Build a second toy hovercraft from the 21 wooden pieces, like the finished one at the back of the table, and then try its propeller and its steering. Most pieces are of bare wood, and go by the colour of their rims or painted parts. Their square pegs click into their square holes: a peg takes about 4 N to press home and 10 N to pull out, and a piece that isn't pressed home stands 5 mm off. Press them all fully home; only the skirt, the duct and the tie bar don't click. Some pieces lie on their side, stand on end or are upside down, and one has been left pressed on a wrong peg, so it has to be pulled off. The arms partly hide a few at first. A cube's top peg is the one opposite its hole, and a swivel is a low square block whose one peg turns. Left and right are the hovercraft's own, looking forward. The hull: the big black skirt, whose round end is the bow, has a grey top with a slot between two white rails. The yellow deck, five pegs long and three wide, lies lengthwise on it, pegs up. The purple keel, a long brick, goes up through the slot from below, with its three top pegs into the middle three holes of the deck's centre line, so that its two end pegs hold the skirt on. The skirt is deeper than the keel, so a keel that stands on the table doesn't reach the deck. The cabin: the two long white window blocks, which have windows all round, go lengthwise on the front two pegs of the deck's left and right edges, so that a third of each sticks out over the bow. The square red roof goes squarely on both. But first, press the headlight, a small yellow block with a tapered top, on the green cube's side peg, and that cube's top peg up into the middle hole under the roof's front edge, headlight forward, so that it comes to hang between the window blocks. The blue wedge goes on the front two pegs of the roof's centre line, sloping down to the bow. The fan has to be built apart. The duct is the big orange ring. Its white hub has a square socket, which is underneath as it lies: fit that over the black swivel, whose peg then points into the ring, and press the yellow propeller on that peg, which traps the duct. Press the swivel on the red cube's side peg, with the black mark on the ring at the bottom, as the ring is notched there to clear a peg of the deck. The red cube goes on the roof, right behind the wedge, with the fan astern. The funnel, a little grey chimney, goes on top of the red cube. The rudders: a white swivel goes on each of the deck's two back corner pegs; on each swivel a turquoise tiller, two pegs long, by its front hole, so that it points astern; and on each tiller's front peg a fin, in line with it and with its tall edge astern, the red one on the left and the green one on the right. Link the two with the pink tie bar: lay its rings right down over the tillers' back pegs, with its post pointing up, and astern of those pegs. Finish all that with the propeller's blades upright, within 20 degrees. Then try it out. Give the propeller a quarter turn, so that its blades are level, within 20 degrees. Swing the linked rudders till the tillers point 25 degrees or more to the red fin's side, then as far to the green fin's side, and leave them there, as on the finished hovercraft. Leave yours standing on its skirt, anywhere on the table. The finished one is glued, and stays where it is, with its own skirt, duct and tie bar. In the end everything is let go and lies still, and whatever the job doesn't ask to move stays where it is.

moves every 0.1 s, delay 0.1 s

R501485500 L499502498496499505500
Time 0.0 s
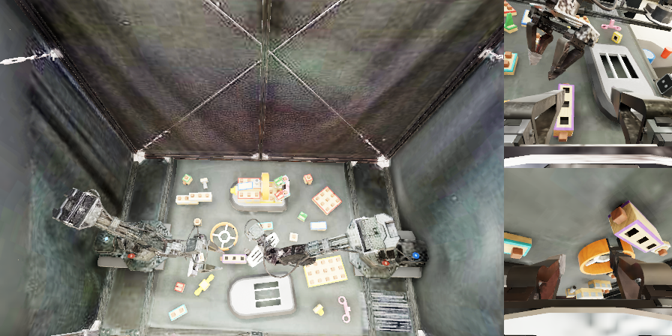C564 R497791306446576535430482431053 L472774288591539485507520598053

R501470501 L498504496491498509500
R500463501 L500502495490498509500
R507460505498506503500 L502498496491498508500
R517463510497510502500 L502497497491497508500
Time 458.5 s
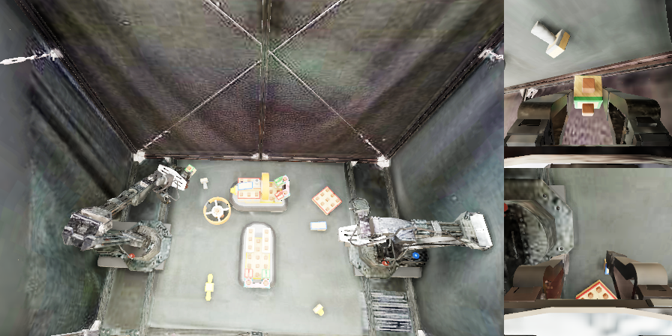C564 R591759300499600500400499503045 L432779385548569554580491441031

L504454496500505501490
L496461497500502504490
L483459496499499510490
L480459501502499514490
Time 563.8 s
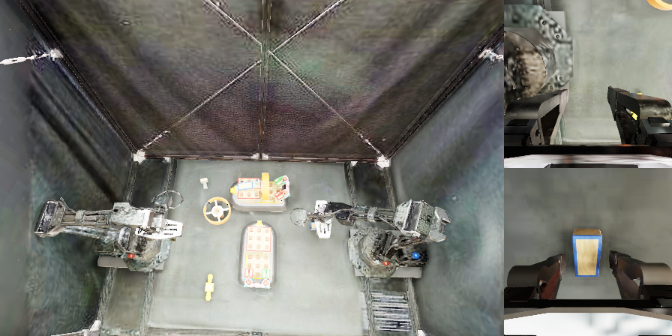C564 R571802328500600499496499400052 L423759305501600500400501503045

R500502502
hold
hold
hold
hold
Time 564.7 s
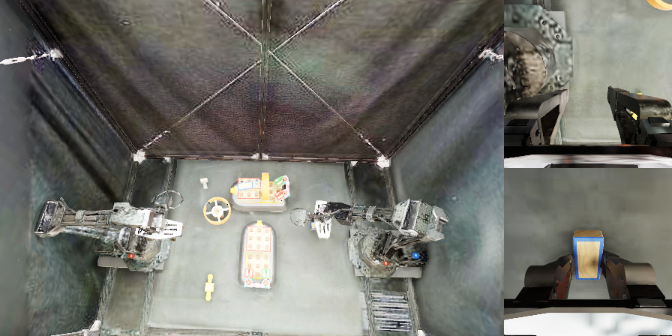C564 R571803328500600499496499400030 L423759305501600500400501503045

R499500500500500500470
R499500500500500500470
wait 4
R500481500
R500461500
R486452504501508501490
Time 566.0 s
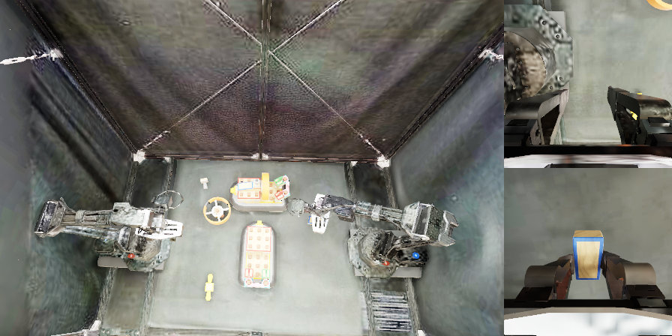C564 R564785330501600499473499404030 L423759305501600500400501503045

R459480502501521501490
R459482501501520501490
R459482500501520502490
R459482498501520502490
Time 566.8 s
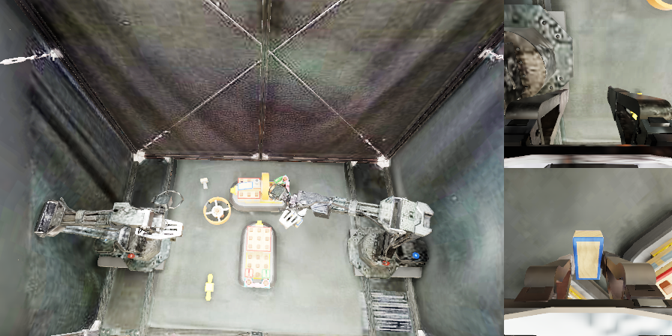C564 R539776328500600499426499433030 L423759305501600500400501503045

R462483492501520502490
R463483491501520502490
R462482490501520502490
R463483488501520502490
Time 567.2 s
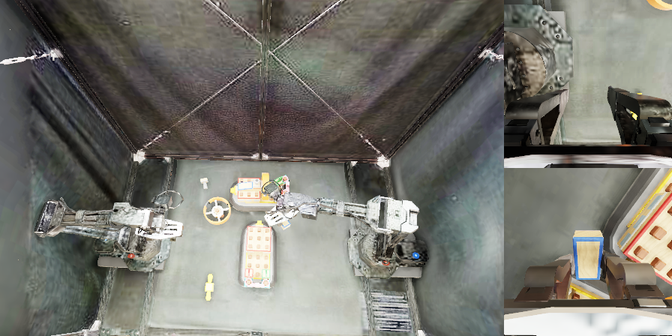C564 R528773325500600499410500456030 L423759305501600500400501503045

R464483486501520502490
R465483485501521503490
R466483484501521503490
R469484484501519503490
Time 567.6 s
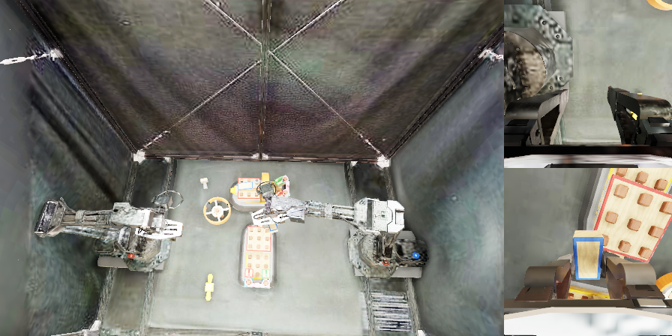C564 R517770320500600499402500483031 L423759305501600500400501503045

R473485485501516502490
R477486486501513502490
R484492490501508502490
R489498493501505503490
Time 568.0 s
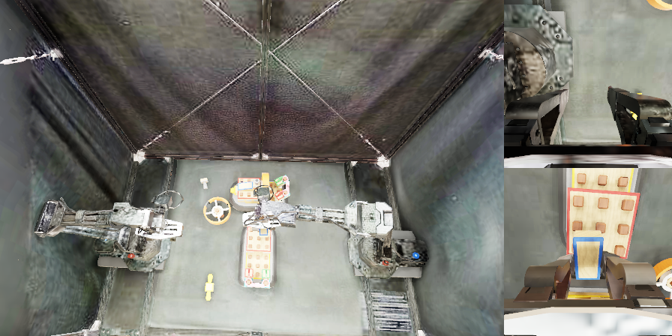C564 R510769316500600499400500500031 L423759305501600500400501503045

R492499495501503503490
R493499496501502503490
R494500495501502502490
R495501494
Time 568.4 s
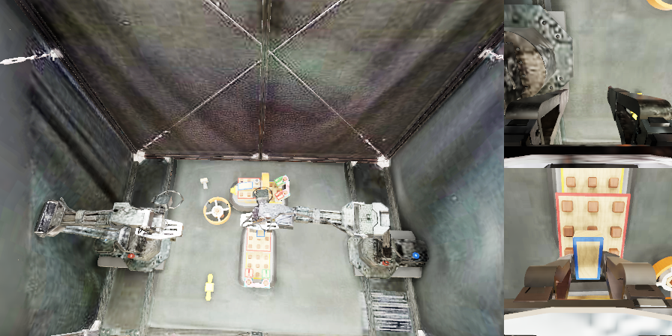C564 R508771316499600499400499505031 L423759305501600500400501503045

R496499495
R497497495
R498496495
R498495494
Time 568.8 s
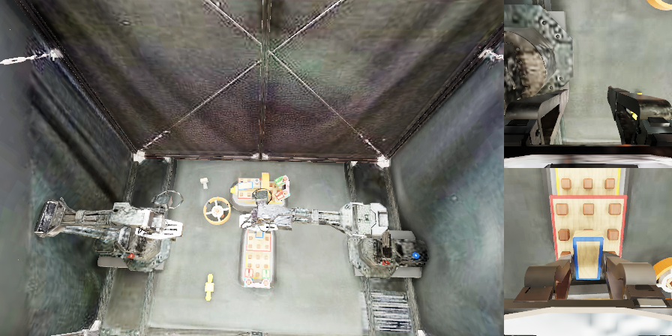C564 R507773315498600499400498506031 L423759305501600500400501503045

R499494494
R499494495
R499494496
R499494496
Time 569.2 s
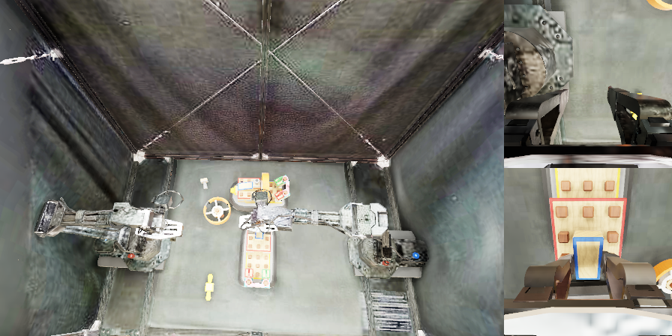C564 R507773314498600499400498505031 L423759305501600500400501503045

R499493497
R499494497
R499494498
R500494499
R500495500
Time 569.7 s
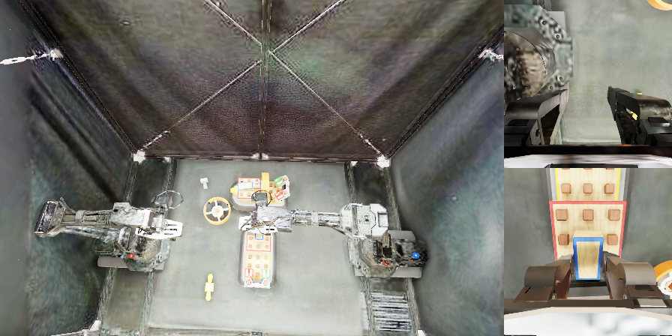C564 R507772313498600500400498505031 L423759305501600500400501503045

R500496500
R500497500
hold
hold
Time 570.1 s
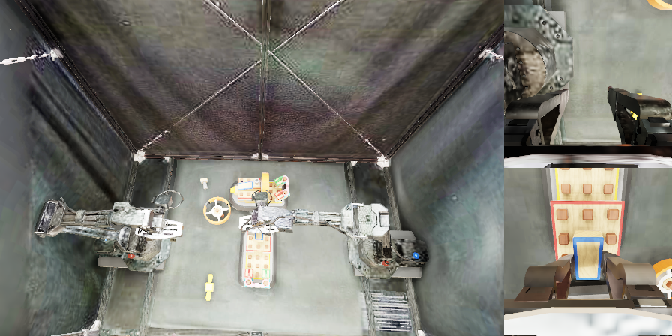C564 R507771313497600500400497505031 L423759305501600500400501503045

hold
R500503500500501499490
R500506500
R500506500
R500507500500500498490
R500508500
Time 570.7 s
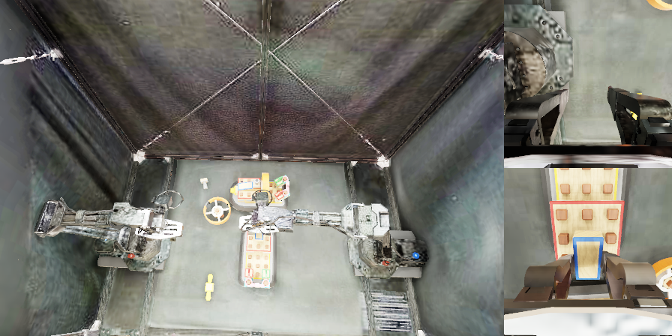C564 R507771314497600500400497506031 L423759305501600500400501503045

R500510500
R500512500499500497490
R500511500
R500510500
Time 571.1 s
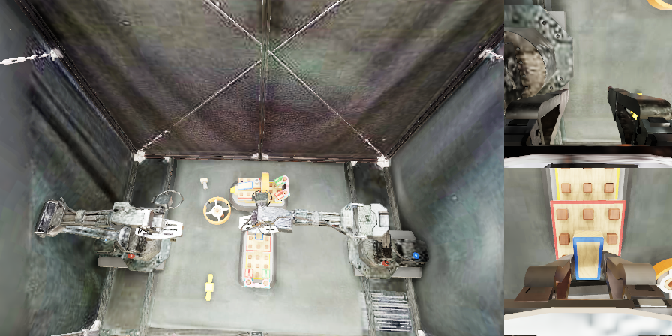C564 R508772313499600500400499506031 L423759305501600500400501503045

R499507500
R498506500
R498506500
R498506500
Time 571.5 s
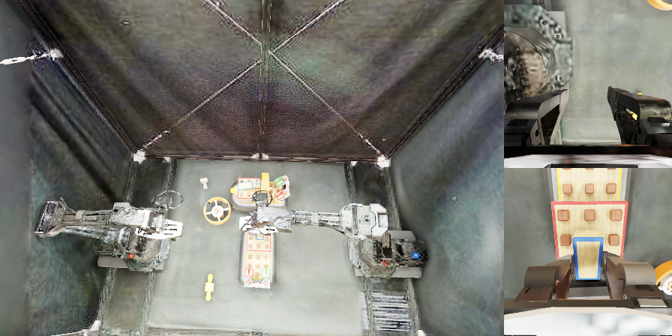C564 R508773313500600500400500506031 L423759305501600500400501503045

R499505500
R500503500
R501504500
R501502501
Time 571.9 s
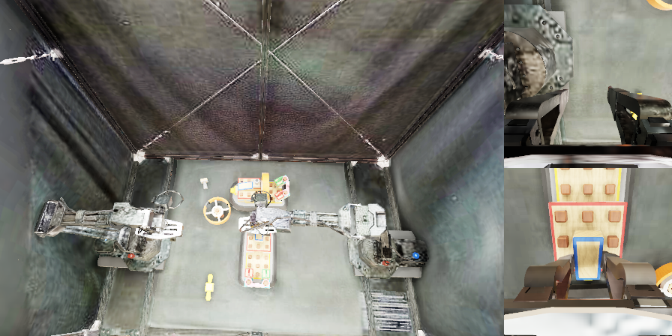C564 R507774313500600499400500506031 L423759305501600500400501503045

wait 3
R500501501
R501503500
R501505500
R501506500
R501507500500500499490
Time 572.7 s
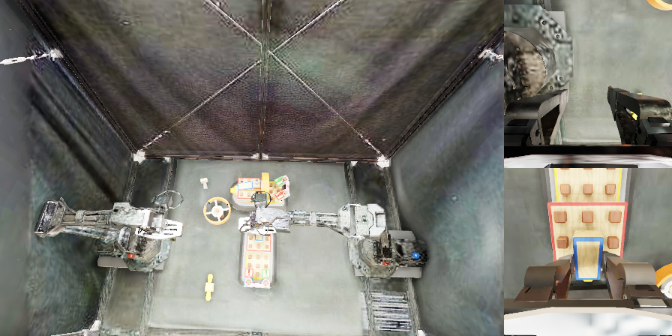C564 R507775313500600499400500506031 L423759305501600500400501503045

R501508500
R501510500
R501511500
R502513501500500498490
R503515500500500497490
R504516500500500496490
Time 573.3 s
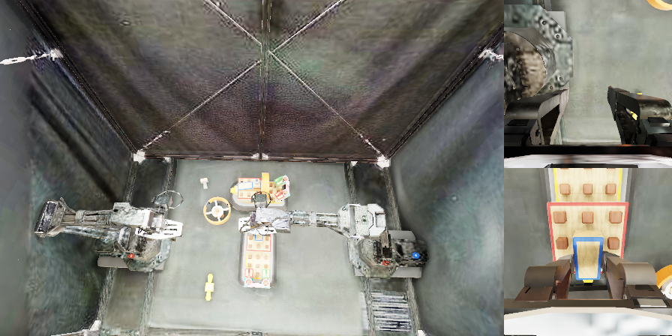C564 R507776313500600499400500506031 L423759305501600500400501503045

R505517500499500496490
R505519499499500496490
R506520499499500495490
R506520500500500495490
R505519500500500496490
R504514500500500497490
R503509500500500498490
R501504500500500500490
R499500501500500501490
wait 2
R500502500
R500502500
R500502500
R500502501
R500502501
R500502501
R500501501500500500516
R501500501500500500516
R500499501500500500514
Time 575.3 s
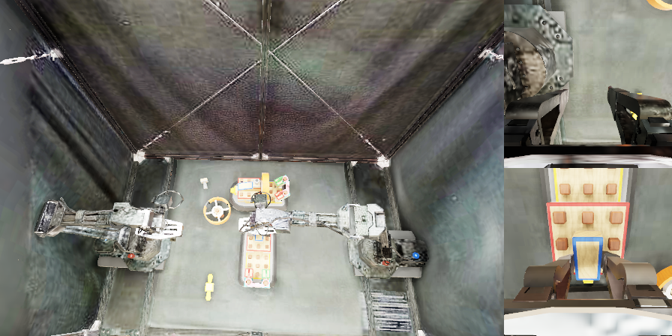C564 R507776313500600499400500506043 L423759305501600500400501503045

hold
hold
hold
hold
hold
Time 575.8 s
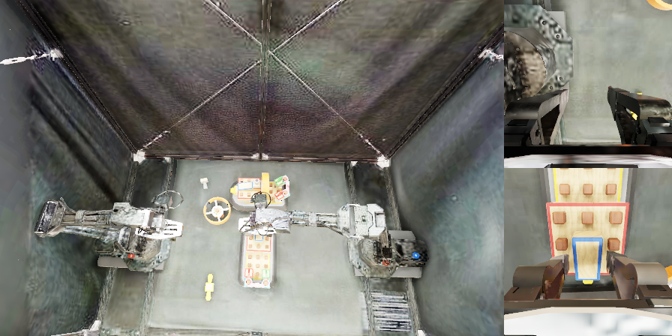C564 R507776313500600499400500506045 L423759305501600500400501503045

hold
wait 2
R501485501 L512505494499500500507
R502469500 L523509487498501500507
R502465500 L525510486498502500505
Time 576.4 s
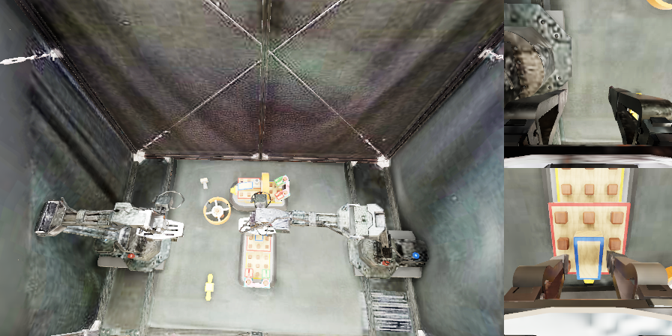C564 R508774313502600499400502505045 L426760304500600499400500503051

R512464497 L527511483
R522465494501500503500 L529512480498501499500
R531466493 L531513477
R524478493 L522508484
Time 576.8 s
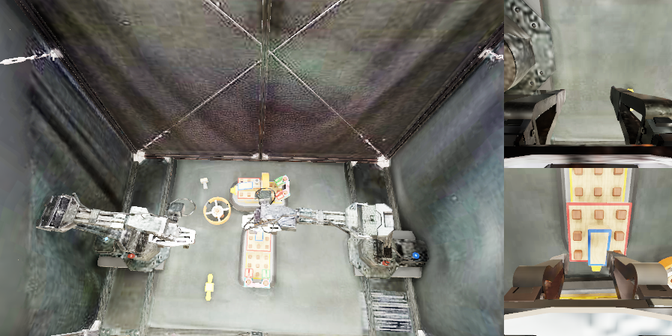C564 R514763312500600499400501506045 L435766298499600497400499505052

R527482492 L521509483498500498500
R532484490 L522511480498500498500
R538480488 L526515475497501498500
R527486491 L518509482498501498500
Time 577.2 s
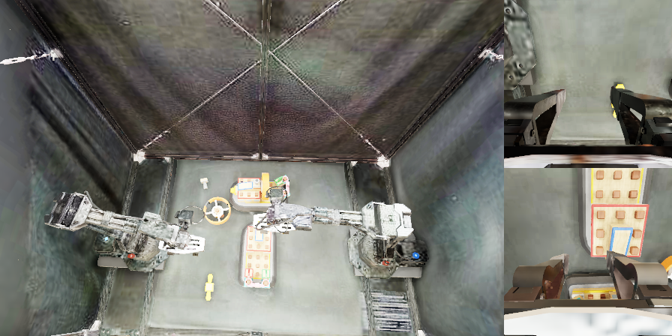C564 R523757311500600499400500505045 L442771292499600496400499505052

R529489491 L516510481
R534490490 L518514478498499499500
R540488489 L521518473497500498500
R529492492 L516511480498500498500
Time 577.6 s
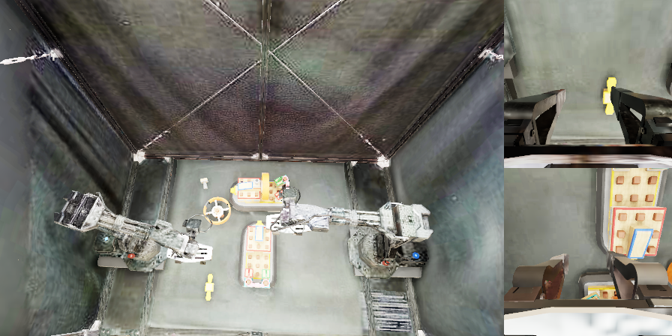C564 R534752309499600499400499505045 L448777285499600494400499505052

R530495492 L514511479
R535497491 L514515477498500498500
R542496490 L516519472497500499500
R529499492 L512512479
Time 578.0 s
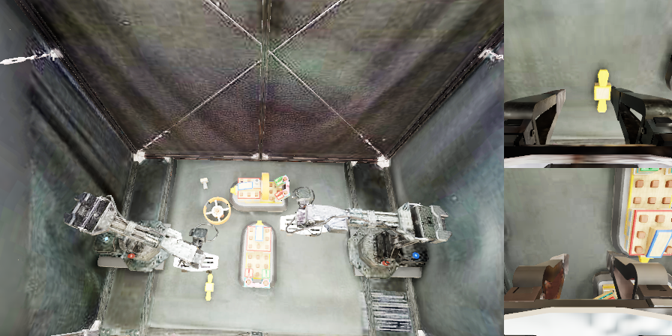C564 R545749307499600500400499505045 L452783279499600493400499505052

R530502492500499499500 L510513479
R535504492 L510517476
R542503491 L512521471498500498500
R530504493 L508513479
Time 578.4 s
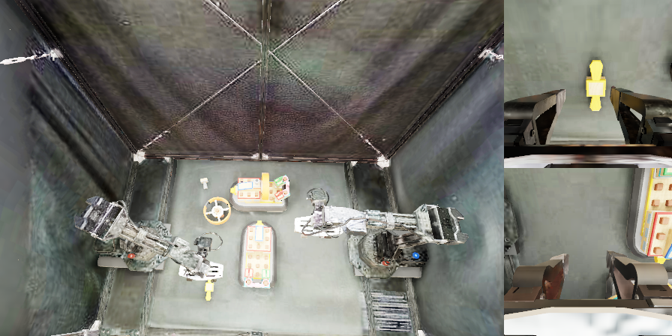C564 R557749305498600500400498505045 L455791272498600493400498505052

R530508493 L506513486
R535511492 L505516490
R541511491 L504521490
R529509493 L501514492
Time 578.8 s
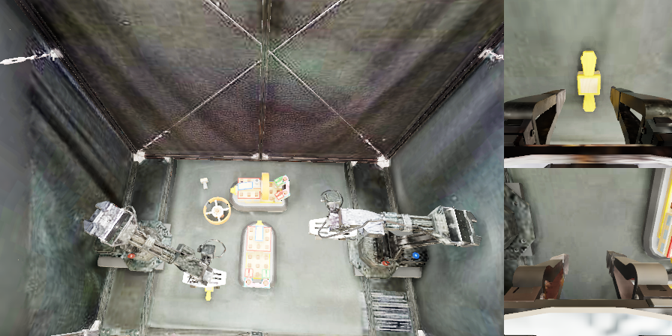C564 R568750303498600500400498504045 L457797268499600492400500505052

R529512494 L498506496
R532516494 L499500498
R534517494 L498499499
R529515494 L498498499
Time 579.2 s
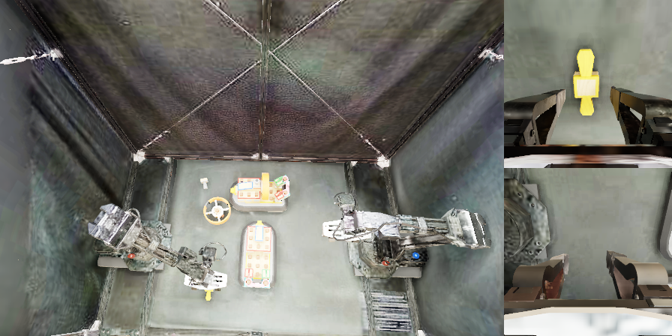C564 R578752302497600500400497504045 L457799267500600492400500505052

R523514495 L498498499
R519514496500499497500 L499497499
R516514497500499497500 L499497500
R513512498 L501496499
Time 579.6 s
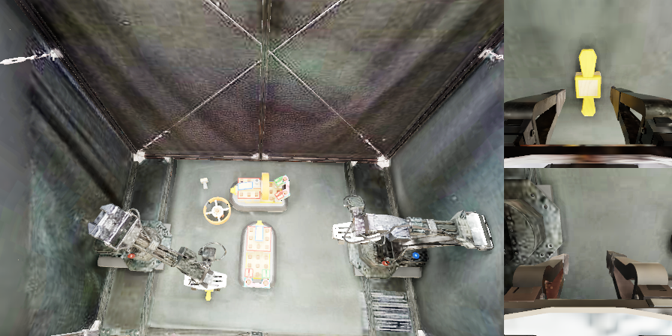C564 R585755301496600500400496504045 L457799267499600491400500505052

R511511498 L500498499
R510510498500500497500
R509510498500500497500
R509510498500500497500
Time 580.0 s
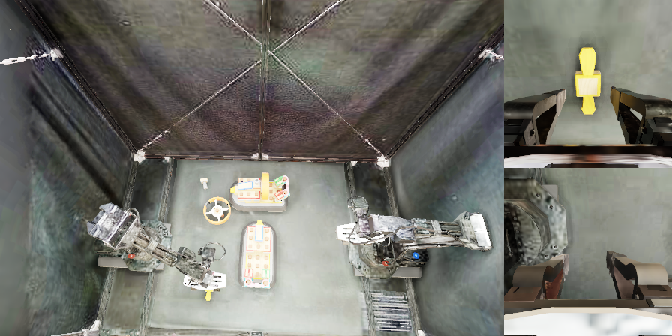C564 R588757301496600500400496504045 L457799267500600491400500505052

R509509498500500497500
R507508499499500496500
R504507499499500496500
R502507500500500496500
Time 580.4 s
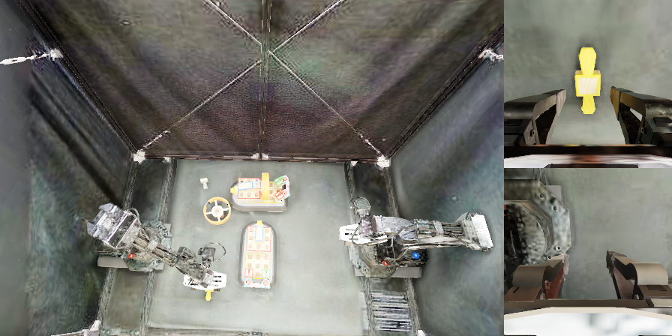C564 R590757300496600499400496503045 L457799267500600491400500505052

R502506500500500497500
R502506501500500497500
R502506500500500497500
R501505500
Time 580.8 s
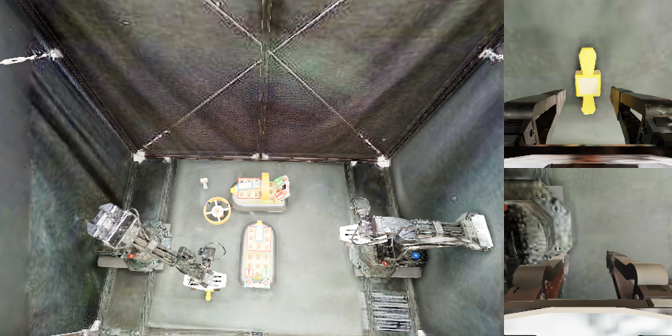C564 R590758300497600499400497503045 L457799267500600491400500505052

R500503500
hold
hold
hold
